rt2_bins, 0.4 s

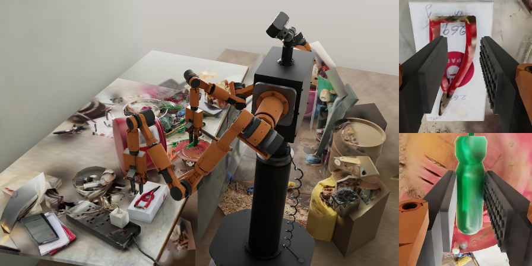R 410 -48 94, 1 4 -100, 94 -34 0, 20. L 472 400 139, 2 1 -100, 100 5 2, 26. Camera -250 1517 1313, 31 -77 -56, -93 -37 0

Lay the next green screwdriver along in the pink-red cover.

0 127 129 111 128 128 128 255 128 128 128 128 128 128 162
